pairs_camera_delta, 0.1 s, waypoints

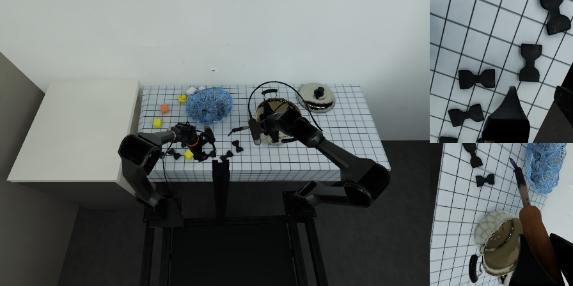R 187 -74 872, -17 -5 98, -28 -96 -10, 30. L -67 44 1046, 21 39 89, 33 83 -45, 53. Camera 1008, -2 -46 -89

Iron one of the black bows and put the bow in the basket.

R: position x=-4 y=-5 z=-7 rotation rx=+0.9 ry=-1.2 rz=+1.0 grip=-30 | L: position x=+2 y=+2 z=-1 rotation rx=-0.7 ry=+0.0 rz=-0.2 grip=-1
